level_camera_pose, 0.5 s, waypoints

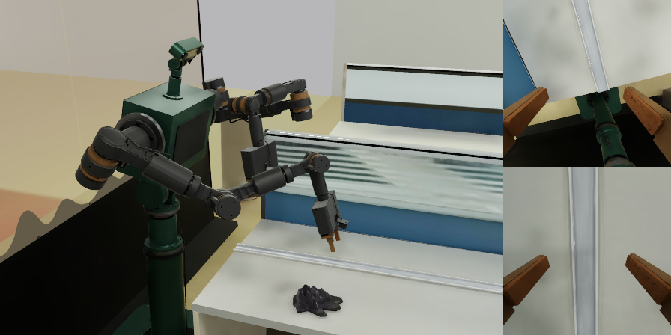R 262 859 1668, 28 96 -10, -32 0 -95, 72. L 42 728 1789, 14 99 -8, -57 1 -82, 72. Base. Camera 939, 0 34 94, 100 0 0
R565715667528596490468500405072 L510682697514599492443501418072 B500500500

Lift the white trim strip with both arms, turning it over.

L497703692510599497451502413072
